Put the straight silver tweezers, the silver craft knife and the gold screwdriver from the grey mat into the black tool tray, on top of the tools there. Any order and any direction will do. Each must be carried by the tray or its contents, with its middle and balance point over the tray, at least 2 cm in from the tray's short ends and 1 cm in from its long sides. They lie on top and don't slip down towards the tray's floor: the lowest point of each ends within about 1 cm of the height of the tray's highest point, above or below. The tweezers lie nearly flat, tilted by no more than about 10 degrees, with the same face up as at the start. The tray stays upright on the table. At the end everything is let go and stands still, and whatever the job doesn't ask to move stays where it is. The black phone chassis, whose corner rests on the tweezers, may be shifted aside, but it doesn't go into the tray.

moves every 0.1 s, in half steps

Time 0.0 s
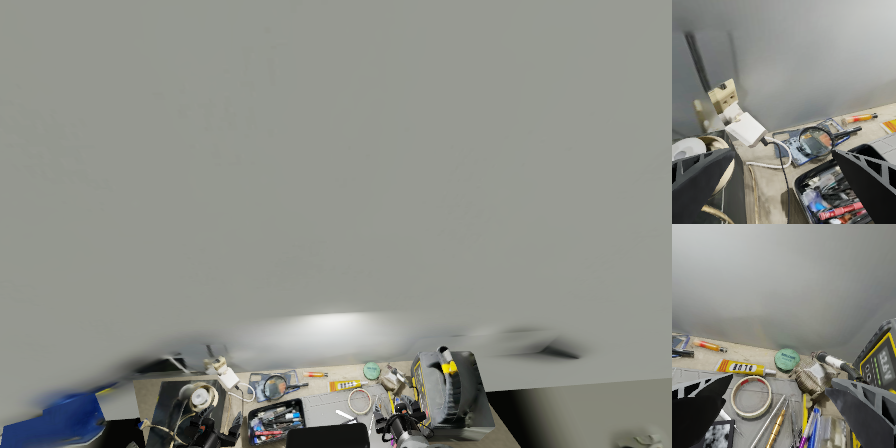C547 R542789329481559579597499524079e572720208 L417789322514557581598504480079e437725200

R498502501499502502500e501502502
R492508508498504506500e504512509
R483518516497508512500e509522521
R475528523494512515500e514534533
R469538525489514518500e518542542
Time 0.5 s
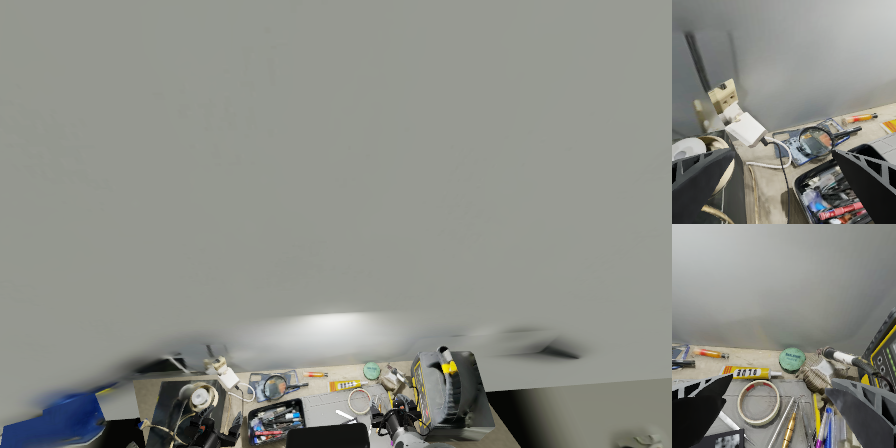C547 R539794332482560578598509516079e573725213 L417789322514557581598504480079e437725200

R462548525487516519500e519546553
R459558522483516518500e521548561
R457568514475514516500e523548570
R461576506470510511500e523546576
R467580500470508504500e524542583
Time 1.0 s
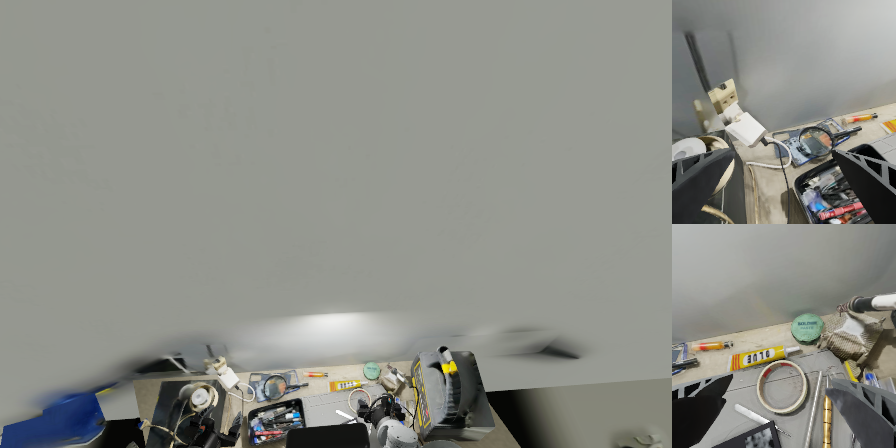C547 R530811334483573566597525497079e579736228 L417789322514557581598504480079e437725200

R478582490468506498500e523536585
R490580483465504493500e523528585
R508574479466504489500e521522584
R522566479467502483500e520514580
R533556478470500480500e519510571
